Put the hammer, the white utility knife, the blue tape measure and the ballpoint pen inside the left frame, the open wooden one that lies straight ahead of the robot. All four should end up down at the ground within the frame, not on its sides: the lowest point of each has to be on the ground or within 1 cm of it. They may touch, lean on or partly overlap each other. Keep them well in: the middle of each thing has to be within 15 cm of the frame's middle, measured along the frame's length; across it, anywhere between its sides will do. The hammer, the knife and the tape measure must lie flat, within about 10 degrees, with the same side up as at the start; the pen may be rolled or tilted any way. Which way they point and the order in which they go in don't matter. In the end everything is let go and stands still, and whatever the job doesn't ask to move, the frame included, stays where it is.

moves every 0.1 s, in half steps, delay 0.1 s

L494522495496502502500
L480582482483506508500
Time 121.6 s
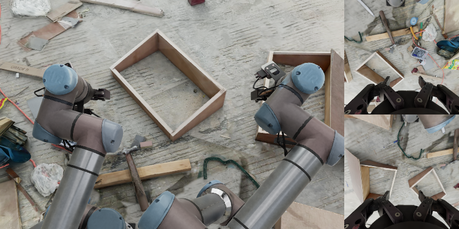C556 R582725416498589546400498501087 L431724418500588547400500499087

L456670458466512515500
L432762417448518521500
L439730424454516518500
L425780380440522518500
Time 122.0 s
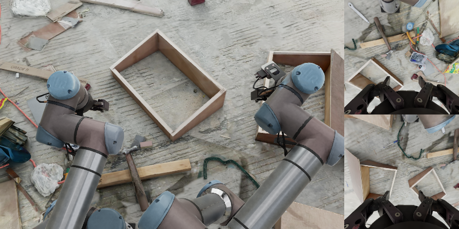C556 R582725416498589546400498501087 L427741414497593537400495504087

L445710402455516512500
L434754355443522508500
L451692383455516506500
L446728334445520503500
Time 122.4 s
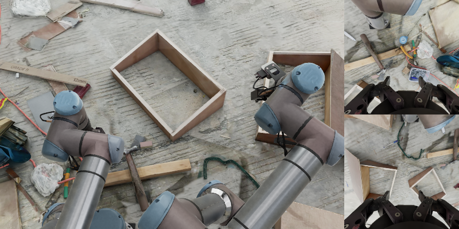C556 R582725416498589546400498501087 L419770401493598516401491513087

L461670370458514500500
L460690331452516497500
L465682322452516493500
L474640355462512494500
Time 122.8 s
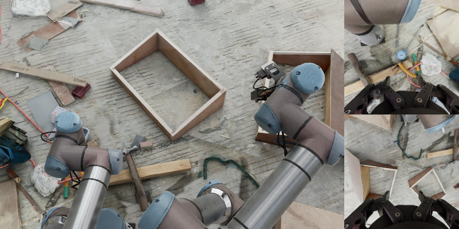C556 R582725416498589545400498501087 L413794383492600496403493522087

L482612378468510495500
L490568421480506496500
L495540451488504497500
L499522474494502497500
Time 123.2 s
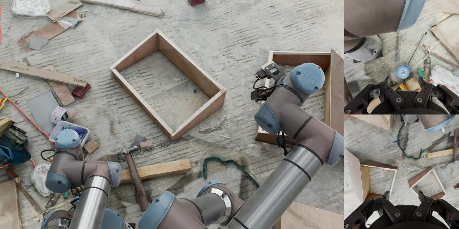C556 R582725416498589545400498501087 L411808367494598483404499527087

L499512488
L501506494
hold
hold
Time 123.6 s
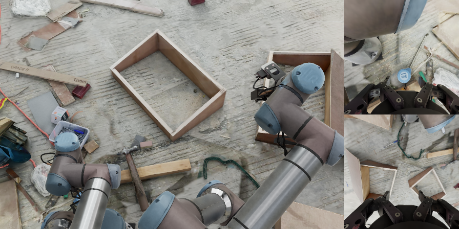C556 R582725416498589545400498501087 L411810365495598481404500527087

hold
hold
L498510500500502500483
L496518500500504500483
L496530500500504500483
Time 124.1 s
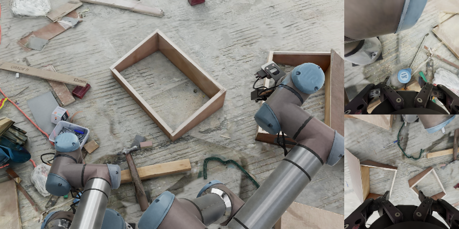C556 R582725416498589545400498501087 L411811365495598481404500527087

L496538500
L496544500
L498546500
L498548500
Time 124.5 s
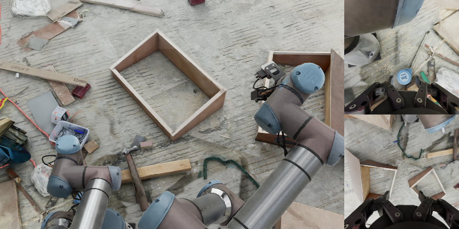C556 R582725416498589545400498501087 L410815365495598481404500529070

L498548500
L500544500
L500536500
L500530500
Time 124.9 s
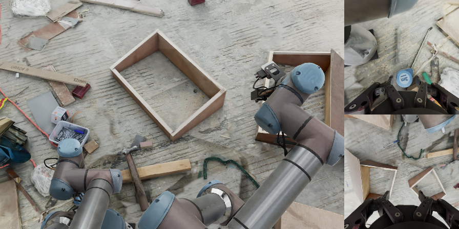C556 R582725416498589545400498501087 L410821365495598481404500529070

L500520500500500502460
L500512500500500502460
L500508500500500502460
hold
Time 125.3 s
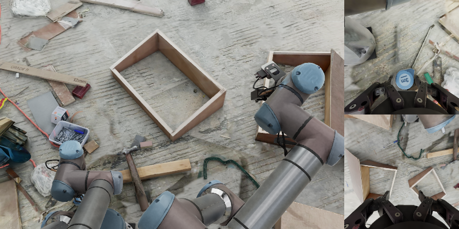C556 R582725416498589545400498501087 L410823365494598481404500529063

L498502500500500500460
L498496496500500500460
L500496498500500500460
L500496498500500500460
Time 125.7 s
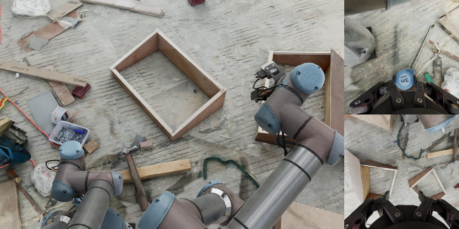C556 R582725416498589545400498501087 L410823365494598481404500529054

hold
hold
hold
hold
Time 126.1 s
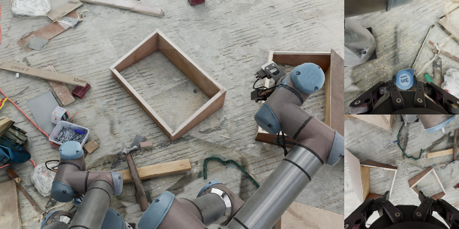C556 R582725416498589545400498501087 L410823364494598481404500529054

L511498495
L519496490
L530496483
L536496477
L530496481
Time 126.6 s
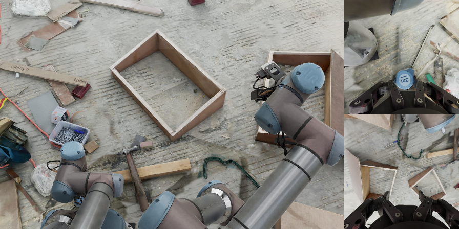C556 R582725416498589545400498501087 L412823364494598481404500529054

L519486486
L511476491
L505466494
L502458498
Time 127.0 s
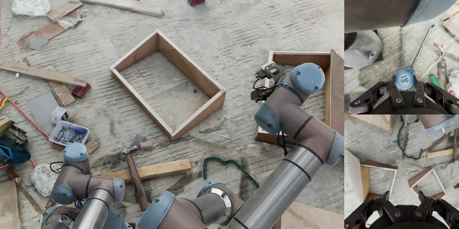C556 R582725416498589545400498501087 L415821362494598481404500529054

L502454500
L500458500
L500458500
L500456500
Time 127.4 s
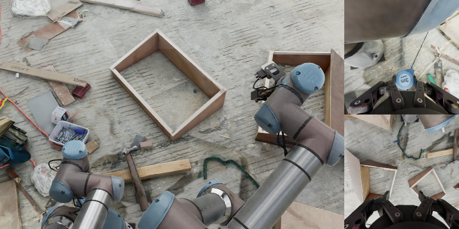C556 R582725416498589545400498501087 L415816361494598481404500529054

L500454500
L500452500
L500452500
L500458500
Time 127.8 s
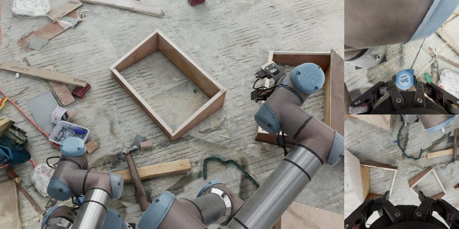C556 R582725416498589545400498501087 L415811361494598481404500529054

L500470500
L500480500
L500490500
L500494500
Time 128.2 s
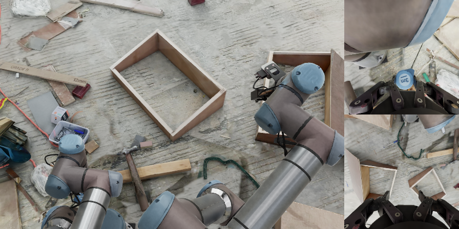C556 R582725416498589545400498501087 L415807361494598481404500529054

hold
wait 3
L501496506500502500490
L503484526500508500490
L511464555500518500490
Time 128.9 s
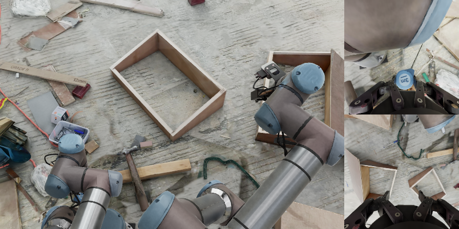C556 R582725416498589545400498501087 L415806362494598481404500529054

L519442594500530498490
L529422637502542498490
L543408679502554498490
L559402719502566498490
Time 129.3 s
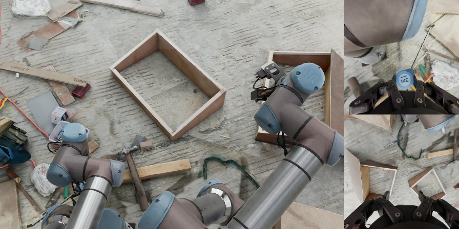C556 R582725416498589545400498501087 L417799371493598482408500539054

L551424680502554498490
L568428706502560498490
L588436732502566498490
L574452690502552500490
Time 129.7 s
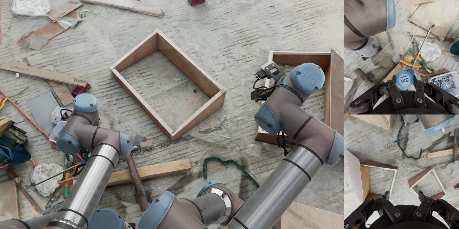C556 R582725416498589545400498501087 L424789395490598485421501561054

L599460723502562500490
L623474747502568500490
L603484701502556500490
L629498726500564500490
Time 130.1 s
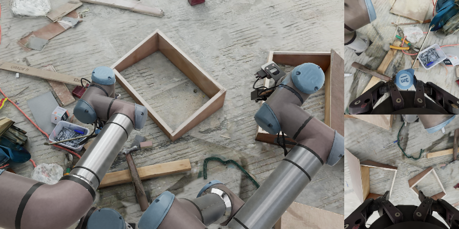C556 R582725416498589545400498501087 L435783422487598489439500579054

L649516740500570502490
L624518691500556502490
L647536705500562502490
L663554707500564502490
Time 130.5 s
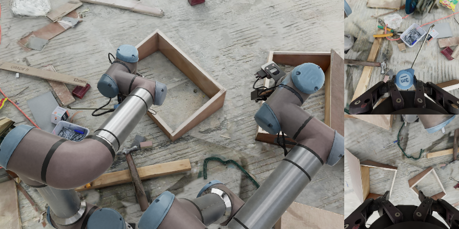C556 R582725416498589545400498501087 L451783448484598493461500592054

L631550663500550502490
L646564667500554502490
L651576659500554502490
L656586656500556504490
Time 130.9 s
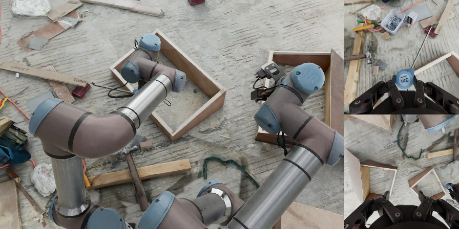C556 R582725416498589545400498501087 L468789470482598497484500599054

L651590641500554504490
L631582617500546504490
L598566584500534502490
L565546555500522502490
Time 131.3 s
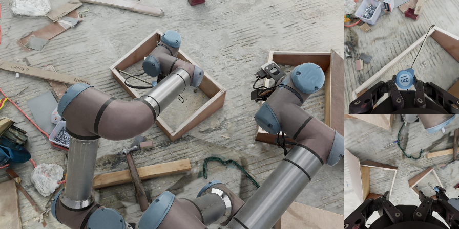C556 R582725416498589545400498501087 L486799487481598501506500600054

L537528532500512500490
L519516516500506500490
L509510509
L504506504
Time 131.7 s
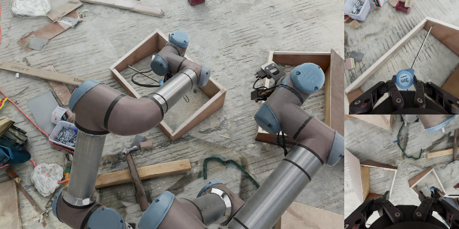C556 R582725416498589545400498501087 L492803492480598502512500599054

L502504502
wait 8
L498512500
L498524500
L498536500
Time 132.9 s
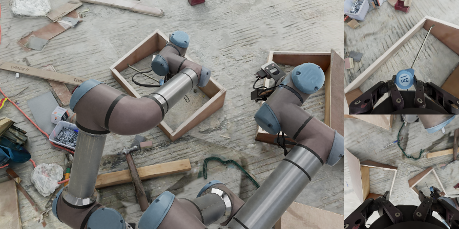C556 R582725416498589545400498501087 L493804493481598502513500599054

L498544500
L496548500
L496550500
L496542500
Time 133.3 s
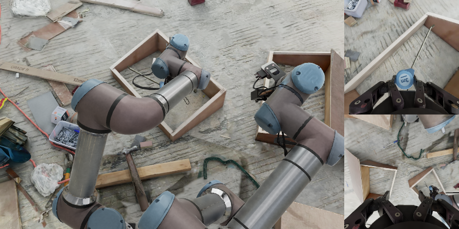C556 R582725416498589545400498501087 L493808493481598502513500599054

L496544500
L496544500
L496546500
L496548500
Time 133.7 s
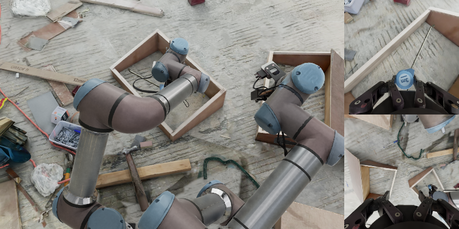C556 R582725416498589545400498501087 L492813493481598502513500599054

L496550500
L496550500
L496544500
L496536500
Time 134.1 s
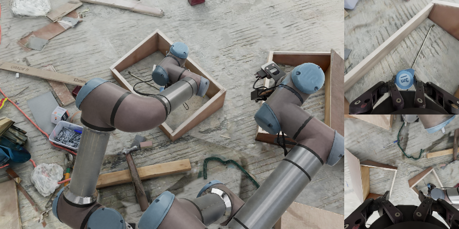C556 R582725416498589545400498501087 L492819493481598502513500599054

L496530500
L496520500500500500515
L496514500500500500515
L498508500500500500515
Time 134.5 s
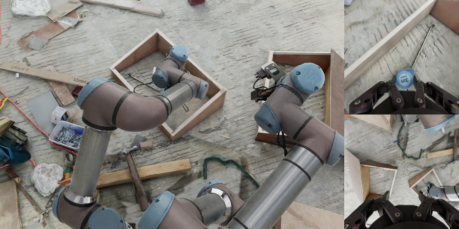C556 R582725416498589545400498501087 L492823493481598503513500599054

L498504500500500502515
L498502500500500502512
hold
hold
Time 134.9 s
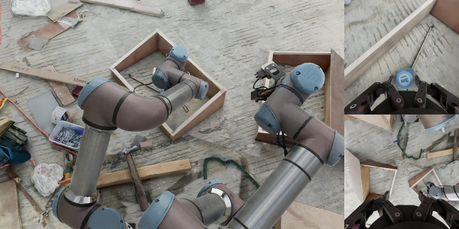C556 R582725416498589545400498501087 L492824493480598503513500599069

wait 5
L500490500
L500478500
L500466500
L500454500
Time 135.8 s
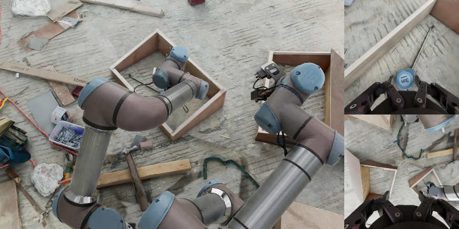C556 R582725416498589545400498501087 L492823493480598502513501599069

L500448500
L500446500
L500444500
L500450502
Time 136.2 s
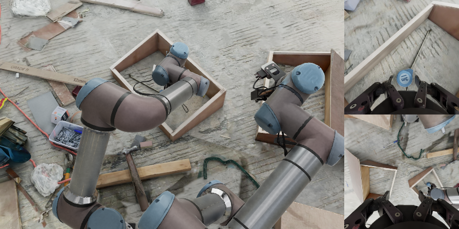C556 R582725416498589545400498501087 L492818493480598502513501599069

L500462502
L502474502
L500484500
L500490500
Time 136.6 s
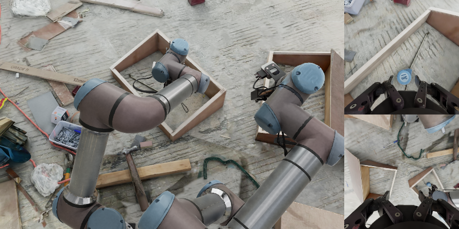C556 R582725416498589545400498501087 L492814493480598502513501599069

L500492500
L500494500
L500494500
L500496500
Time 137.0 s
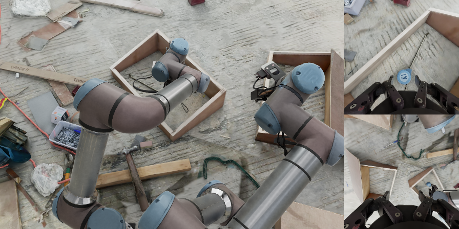C556 R582725416498589545400498501087 L492813493480598502513500599069

hold
hold
hold
hold
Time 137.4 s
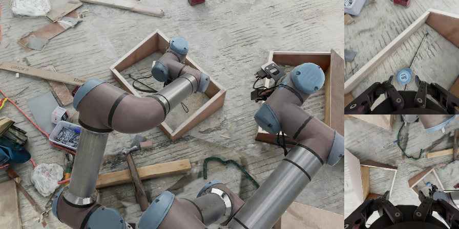C556 R582725416498589545400498501087 L492812493480598503513500599069

hold
L475486506500496498500
L410444517499484494500
L311382522499468490500
L323388519499470490500
L236332506499456486500
L291368500501464490500
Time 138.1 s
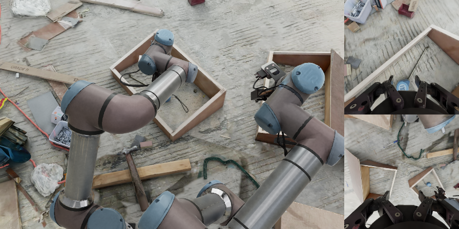C556 R582725416498589545400498501087 L476803495483599500503500600069

L211318472501450486500
L274356470501462488500
L330392473501470490500
L273352438503460488500
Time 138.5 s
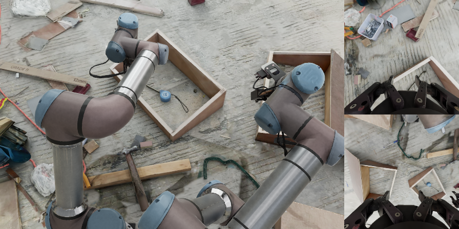C556 R582725416498589545400498501087 L446784494488599498486500599069

L322386446503468490500
L250334401503454486500
L305368415503464490500
L273342377505456488500
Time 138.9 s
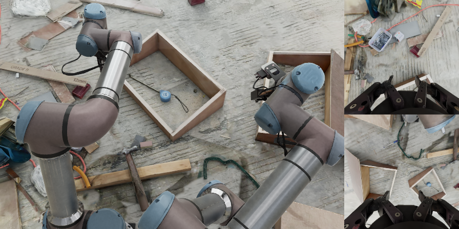C556 R582725416498589545400498501087 L422769487493600497471500596069

L333380401505468490500
L329374383505466490500
L361394396505472492500
L399422420503478494500
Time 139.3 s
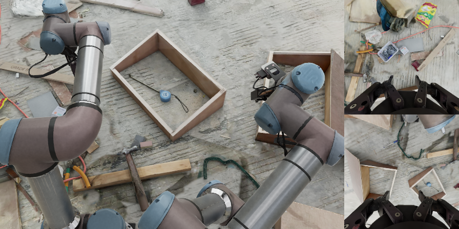C556 R582725416498589545400498501087 L399752474498600499457500590069

L437450448502486496500
L465472470502492498500
L483486486
L493492493
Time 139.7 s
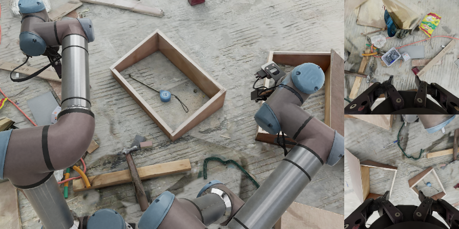C556 R582725416498589545400498501087 L389745466500600500450500587069

L496496498
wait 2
R494504501
R478518502498496502500
R453538505494490503500
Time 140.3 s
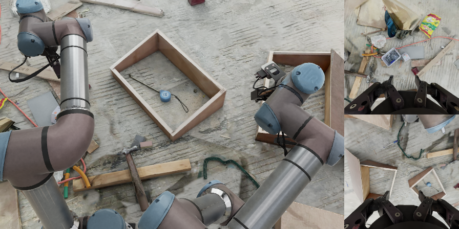C556 R582725416498589545400498501087 L388744466500600500450500586069

R421562504489484505500
R387588503485478507500
R354614496481472506500
R323638481477468506500
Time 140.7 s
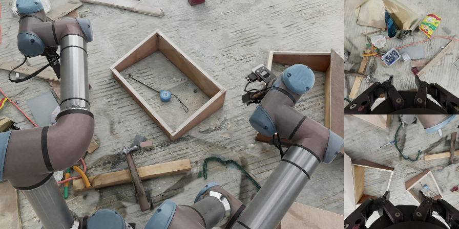C556 R573732417494591542400496495087 L388744466500600500450500586069

R299658462475462506500
R339626462480470504500
R327636441478466502500
R319648416476464498500
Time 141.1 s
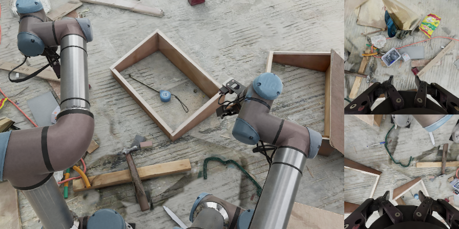C556 R552748414487594532402492482087 L388744466500600500450500586069

R302668384474458495500
R343636400478466494500
R343644374479464492500
R352650349479462488500
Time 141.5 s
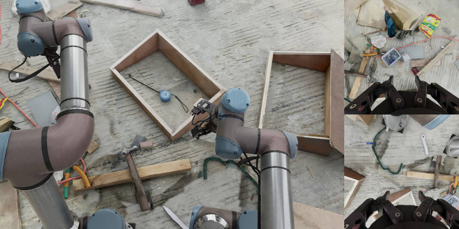C556 R530766403484596520406491468087 L388744466500600500450500586069

R388618374483470490500
R390628349483466486500
R404634328483464484500
R413642305484460482500
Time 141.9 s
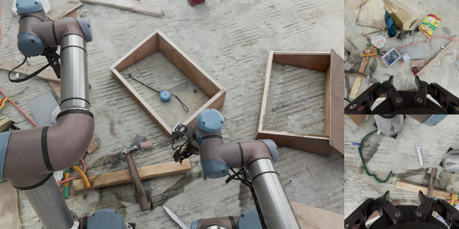C556 R515782387486598511411492455087 L388744466500600500450500586069

R437612343487468485500
R455610339490468483500
R473604343492470483500
R485600342494470483500
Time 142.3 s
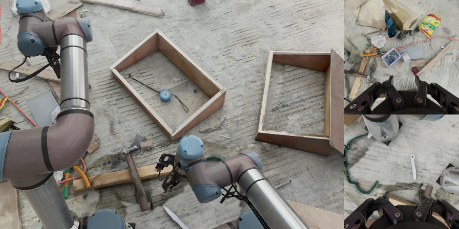C556 R506797367491600503418495443087 L388744466500600500450500586069

R496592351496472483500
R504578374497476486500
R507558406499482490500
R506538440499488494500
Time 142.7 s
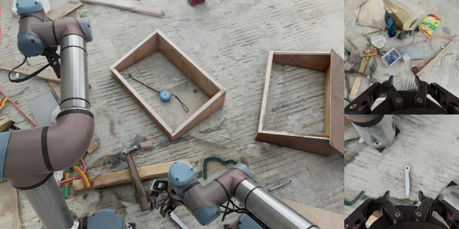C556 R504808349498600500425499434087 L388744466500600500450500586069

R505522466500492496500
R504512482
R503506492
R500502496
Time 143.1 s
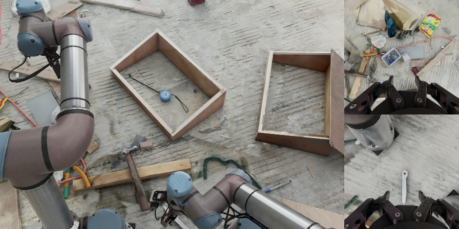C556 R505811343500600500428500431087 L388744466500600500450500586069

hold
hold
hold
hold
R500512498500500500460
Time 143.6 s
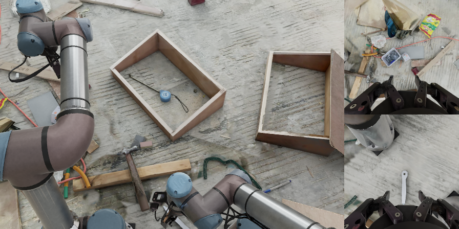C556 R505811343500600500428500430087 L388744466500600500450500586069

R500524498500500500460
R500536496500498500460
R503544494
R502536496500498500468
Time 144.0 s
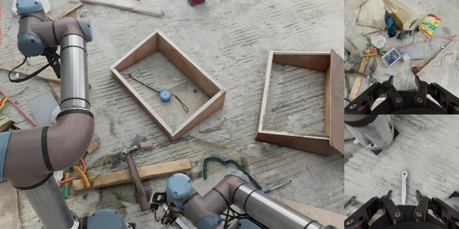C556 R505813343500600500428500430066 L388744466500600500450500586069

R502538496500498500484
R500540498500498500494
R500544498498500500494
R500542498
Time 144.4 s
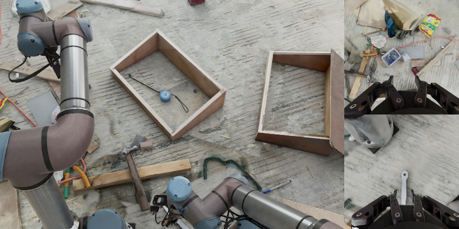C556 R505818343500600500429500430042 L388744466500600500450500586069

R500536498
R500530498
R502522498500500500460
R502514500500500500460
